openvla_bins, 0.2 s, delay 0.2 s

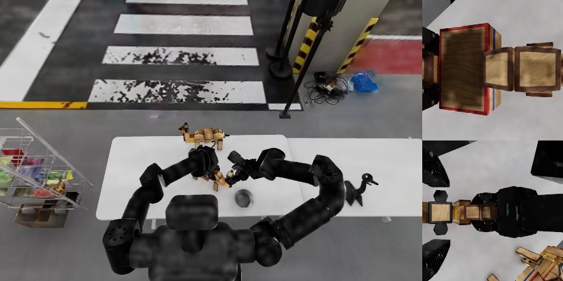R 105 189 1254, -45 25 86, 49 -73 47, 74. L 26 214 1374, 22 62 75, 49 -74 47, 31. Camera 1429, 2 -53 -85

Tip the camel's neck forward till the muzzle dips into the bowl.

127 128 130 128 128 128 192 128 128 128 128 128 128 43
